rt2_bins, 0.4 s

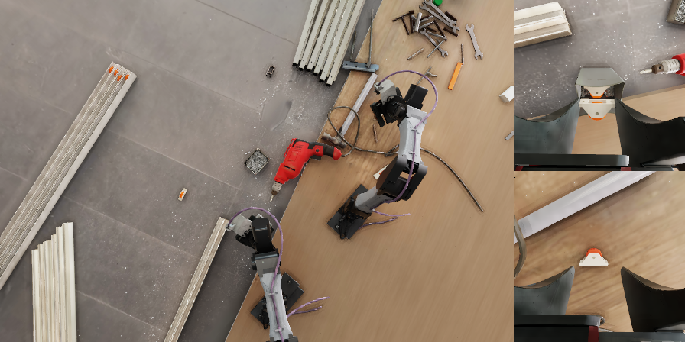R 162 -599 58, 43 -17 -88, -25 -97 7, 70. L 240 67 119, 47 -4 -88, 7 -99 9, 50. Camera 340 -57 1449, 3 -3 -100, -75 -66 0

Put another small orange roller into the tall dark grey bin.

0 128 128 128 128 128 128 48 128 128 126 128 128 128 147
